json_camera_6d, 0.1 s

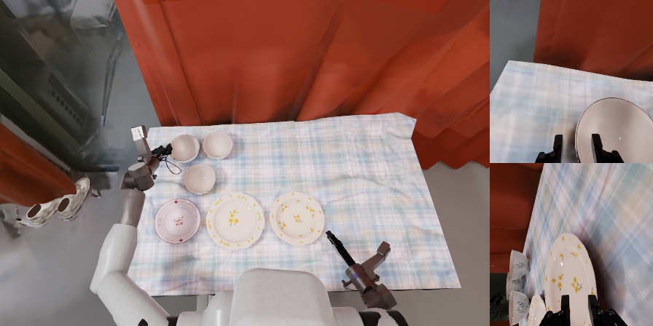R 315 270 1057, -36 -59 72, 35 63 69, 20. L -333 -66 1192, 10 -45 89, 96 -19 -20, 31. Camera 1141, 0 -45 -90
{"right": {"position": [0.315, 0.270, 1.057], "rotation": [0.863, -0.504, 0.024, 0.350, 0.632, 0.692], "gripper": 0.020}, "left": {"position": [-0.333, -0.066, 1.192], "rotation": [-0.260, -0.874, -0.411, 0.961, -0.192, -0.200], "gripper": 0.031}}

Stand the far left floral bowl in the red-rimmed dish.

{"right": {"position": [0.315, 0.270, 1.057], "rotation": [0.863, -0.504, 0.025, 0.349, 0.633, 0.691], "gripper": 0.020}, "left": {"position": [-0.331, -0.073, 1.195], "rotation": [-0.260, -0.874, -0.412, 0.961, -0.191, -0.201], "gripper": 0.032}}
